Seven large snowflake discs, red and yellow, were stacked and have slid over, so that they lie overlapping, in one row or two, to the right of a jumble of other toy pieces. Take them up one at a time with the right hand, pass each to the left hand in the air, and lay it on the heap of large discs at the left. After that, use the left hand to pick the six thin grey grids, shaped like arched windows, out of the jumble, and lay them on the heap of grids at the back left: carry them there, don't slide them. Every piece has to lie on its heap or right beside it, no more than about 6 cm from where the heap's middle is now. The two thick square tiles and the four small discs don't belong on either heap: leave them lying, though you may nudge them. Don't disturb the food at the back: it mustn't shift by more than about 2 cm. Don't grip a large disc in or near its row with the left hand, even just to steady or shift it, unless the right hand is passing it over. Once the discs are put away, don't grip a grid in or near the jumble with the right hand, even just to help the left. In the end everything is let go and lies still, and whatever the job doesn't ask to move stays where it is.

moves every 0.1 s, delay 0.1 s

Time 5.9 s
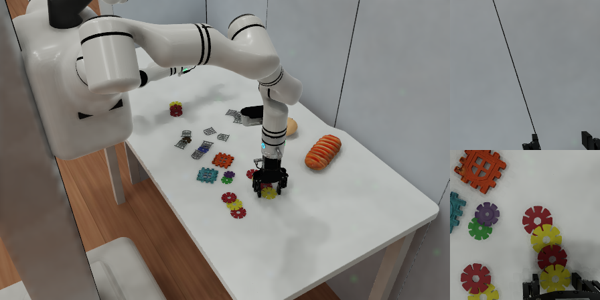C540 R530725470500600500598500520049e512599444 L501684599579501561559526424062e398645542

hold
R500501500500500500483 L500500500500500500495
R500501500500500500483 L500500500500500500495
R501500500500500500489
R501499500500500500493
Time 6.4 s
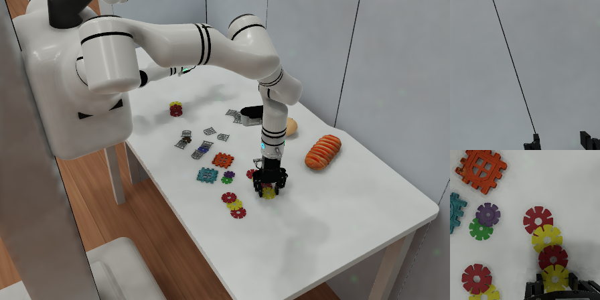C540 R530725470500600500598500520039e512599444 L501684599579501561559526424058e396645543

R499492501501500501493 L498498492499504500500
R497484501501501502494 L497496485498509500500
R498475503504505507504 L492494474497515501500
R495470505506509513490 L489492464497520501500
R493466503508514518490 L486490457496524501500
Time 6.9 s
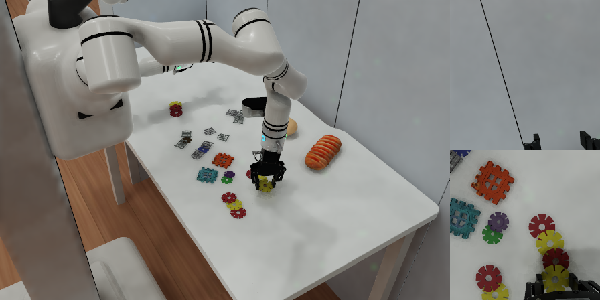C540 R526717473489599505598510515039e515595439 L499681589589503545543522413058e388640550

R488463504509515521504 L485489454497525502500
R483463504509515521500 L483489454497526502500
R479463506508515521500 L483488453496526501500
R474464507509514522490 L483487454497526501500
R473464509509514521490 L484486453497527500500
